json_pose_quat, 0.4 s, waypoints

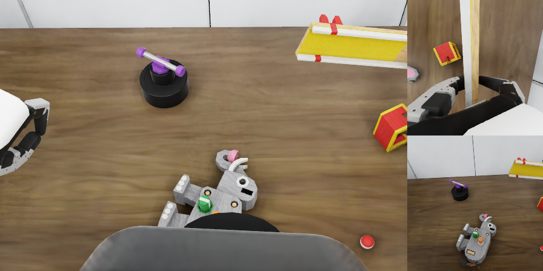R 584 -332 156, 0 27 -96, 100 7 2, 8, tips -5 129 178, -4 155 174, -14 122 115, -33 124 111, -52 127 109. L 374 254 258, 41 -24 -88, 75 -45 48, 0, tips 8 138 169, 7 154 171, 17 123 114, 36 124 110, 55 127 108. Camera -5 -6 864, 52 5 -85, 0 -100 -6
{"right": {"position": [0.584, -0.332, 0.156], "rotation": [0.093, -0.675, -0.725, -0.097], "gripper": 0.008, "thumb": [-0.005, 0.129, 0.178], "index": [-0.004, 0.155, 0.174], "middle": [-0.014, 0.122, 0.115], "ring": [-0.033, 0.124, 0.111], "little": [-0.052, 0.127, 0.109]}, "left": {"position": [0.374, 0.254, 0.258], "rotation": [0.213, 0.843, 0.478, 0.121], "gripper": 0.000, "thumb": [0.008, 0.138, 0.169], "index": [0.007, 0.154, 0.171], "middle": [0.017, 0.123, 0.114], "ring": [0.036, 0.124, 0.110], "little": [0.055, 0.127, 0.108]}}

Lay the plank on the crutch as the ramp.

{"right": {"position": [0.494, -0.277, 0.292], "rotation": [0.235, -0.535, -0.780, -0.224], "gripper": 0.000}, "left": {"rotation": [0.214, 0.843, 0.478, 0.121], "thumb": [0.008, 0.138, 0.170]}}
